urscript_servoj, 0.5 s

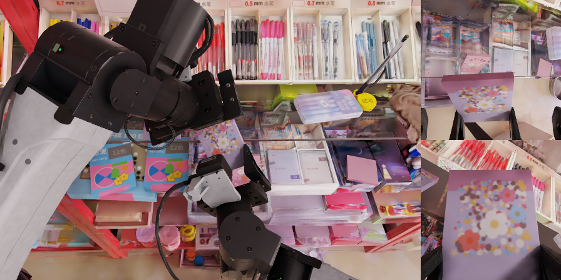R joints 61 63 32 29 58 -28, 271 -31 274, 100 5 -3, 6 -86 51, 74. L joints -36 94 122 -81 3 -45, 298 6 362, 46 -40 -80, 2 -89 46, 97. Camera 5 8 712, 57 -2 -82, -2 -100 1
servoj([1.0728, 1.1081, 0.5536, 0.5005, 1.0203, -0.4835]) # right
rq_move(64) # right
servoj([-0.6226, 1.6405, 2.1248, -1.4080, 0.0560, -0.7773]) # left
rq_move(2) # left

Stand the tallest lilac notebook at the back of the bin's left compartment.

servoj([1.0788, 1.1156, 0.5576, 0.5537, 1.0617, -0.5032]) # right
rq_move(81) # right
rq_move(0) # left
